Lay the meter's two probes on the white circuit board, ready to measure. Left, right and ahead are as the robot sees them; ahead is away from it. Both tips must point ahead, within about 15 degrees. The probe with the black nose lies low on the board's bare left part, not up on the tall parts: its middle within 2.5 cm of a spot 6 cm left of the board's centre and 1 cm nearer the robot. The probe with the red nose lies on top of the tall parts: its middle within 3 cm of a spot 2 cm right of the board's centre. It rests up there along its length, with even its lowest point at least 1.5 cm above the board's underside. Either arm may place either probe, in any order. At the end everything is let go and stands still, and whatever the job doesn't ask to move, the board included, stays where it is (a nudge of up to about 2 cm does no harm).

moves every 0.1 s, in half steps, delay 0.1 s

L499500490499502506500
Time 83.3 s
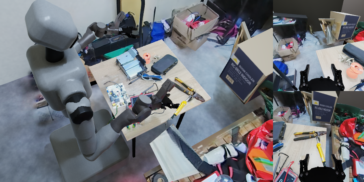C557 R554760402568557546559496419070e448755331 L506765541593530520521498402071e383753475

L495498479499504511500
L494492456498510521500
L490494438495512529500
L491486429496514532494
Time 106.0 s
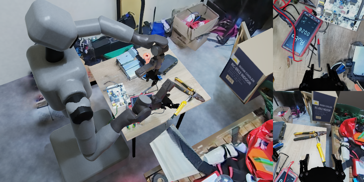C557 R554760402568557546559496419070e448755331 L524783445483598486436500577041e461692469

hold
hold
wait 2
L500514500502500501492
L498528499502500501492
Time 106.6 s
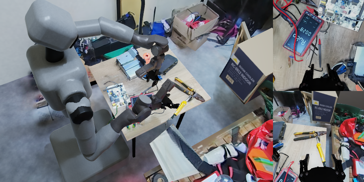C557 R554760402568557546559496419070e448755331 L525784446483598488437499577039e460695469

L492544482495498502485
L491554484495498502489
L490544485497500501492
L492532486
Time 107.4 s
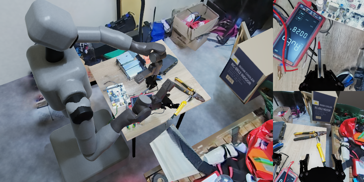C557 R554760402568557546559496419070e448755331 L523795444483598486436500577009e458706468

L500500496499500502492
L500500496497500501492
L499494497497500501492e504486502
L497488501499498502492e504478509
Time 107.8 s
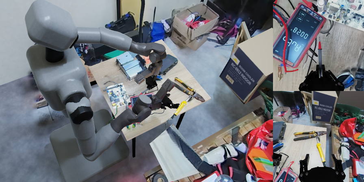C557 R554760402568557546559496419070e448755331 L522795441483597483435502576009e458706469

L499470518504494500492
L500456513503486499492
L501456507501486498492
L500464500501492498492
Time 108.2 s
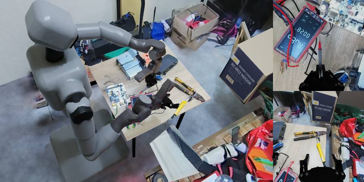C557 R554760402568557546559496419070e448755331 L522789444484597484430500571009e458701474

L501480498e501474510
L503492499e504482502
L502498508
L503498504
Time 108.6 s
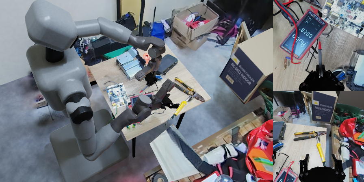C557 R554760402568557546559496419070e448755331 L522787444484597484428500570009e457698477

L502496501
L502496501
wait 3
L498494499500492500492
L496486498499486502492
L489476494499474502492
L484472491502466501492e485458544
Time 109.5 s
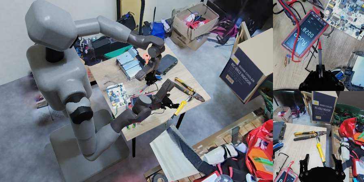C557 R554760402568557546559496419070e448755331 L521784443485597483421499561009e456696480

L476478489500464500492e483456543
L472490496504464502492
L467498494503462504492
L466500486501462503492
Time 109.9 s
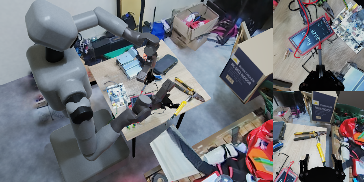C557 R554760402568557546559496419070e448755331 L516781441490598481407497536009e453690488

L467500485499462502492
L469500486499462502492e484480525
L467500485498462504492e483480523
L467502494503462504492
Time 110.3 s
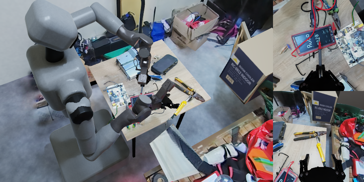C557 R554760402568557546559496419070e448755331 L510781438494597477400496508009e448689494

L467502489501462503492
L467500482498462504492
L466502484498462504492
L466504484498462504492
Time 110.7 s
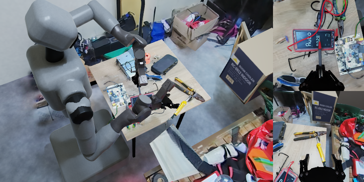C557 R554760402568557546559496419070e448755331 L505781437499597478402494479009e444691499

L465502481498462504492
L465502481496462503492
L466502479496462503492
L465504481495462504492
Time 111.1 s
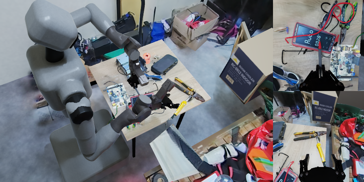C557 R554760402568557546559496419070e448755331 L499781435505598478413494451009e439697503

L464502478494462503492
L468502487499462502492
L468504492501460503492
L466504491501458503492
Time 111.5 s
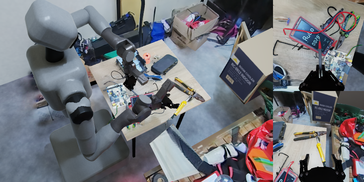C557 R554760402568557546559496419070e448755331 L494781431509597477429490431009e436701505

L461504488498456504492
L460504485496454503492e496476512
L462504486498458504492e501464510
L468502496502462501492
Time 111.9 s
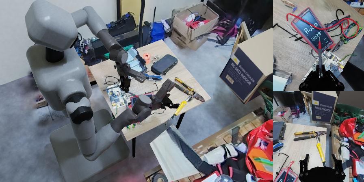C557 R554760402568557546559496419070e448755331 L487782429514597479454487412009e434702506

L471504491500462500492
L465508488497462501492
L463514484496462503492
L462514486496462503492
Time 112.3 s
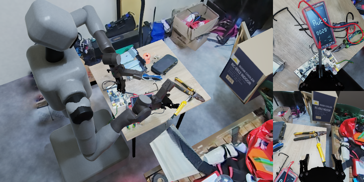C557 R554760402568557546559496419070e448755331 L482782427521596483482487403009e433703506

L463514484496462503492
L464514483496462503492
L464514483496464503492
L467514485496468503492
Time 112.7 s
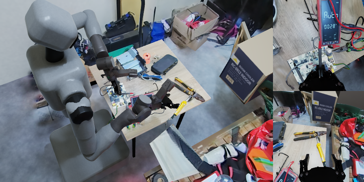C557 R554760402568557546559496419070e448755331 L476785425525596488510485402009e432708505

L475510487496478503492e507508492
L481510490497484501492e510500494
L485510494500486500492
L485510494500486500492
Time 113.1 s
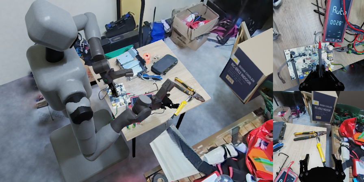C557 R554760402568557546559496419070e448755331 L473786424526596490524483404009e433711504

L484510491499486502492
L488512493499490502492
L489514494499494502492e509492496
L492512498e510488499
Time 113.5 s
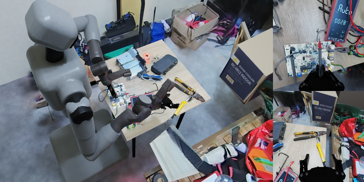C557 R554760402568557546559496419070e448755331 L471788422526596491532482407009e433712502

L499504502
hold
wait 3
L499500502500500500514
L499498502500500500509
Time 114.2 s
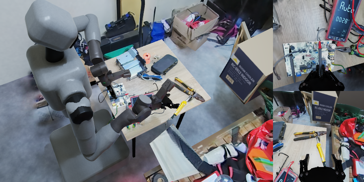C557 R554760402568557546559496419070e448755331 L471789422526596491532483407010e434711502

L499492502500500500516
L498488499500500500509
L501476498498500499517
L501466498498500499512e509472505
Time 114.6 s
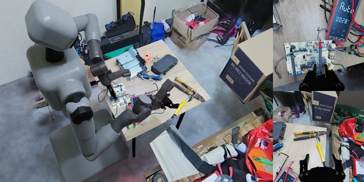C557 R554760402568557546559496419070e448755331 L470787422526596491532483407029e435709503

L502442501501500498531e512462507
L504424500501502498525
L506432497499502497526
L507450499499500497513
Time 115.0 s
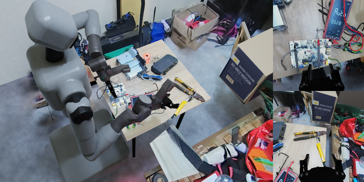C557 R554760402568557546559496419070e448755331 L470775422526596492532483407063e436704503

L503476499499500497507
L504490500
hold
hold
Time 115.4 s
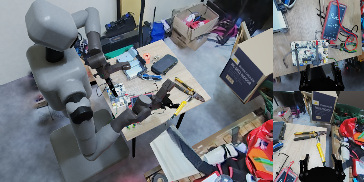C557 R554760402568557546559496419070e448755331 L470772422527596491532483407069e437702504

hold
hold
hold
hold
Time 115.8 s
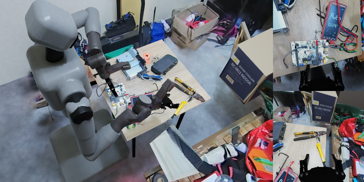C557 R554760402568557546559496419070e448755331 L470772422527596491532483407069e437702504

hold
hold
hold
hold
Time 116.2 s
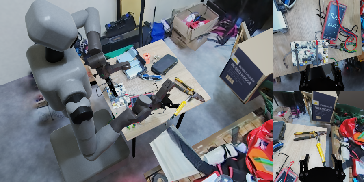C557 R554760402568557546559496419070e448755331 L471772422527596491532483407069e437702504

hold
hold
hold
hold
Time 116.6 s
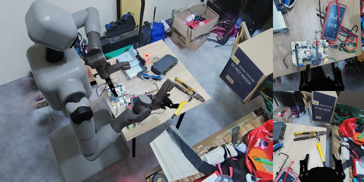C557 R554760402568557546559496419070e448755331 L471772422527596491532483407069e437702504

done
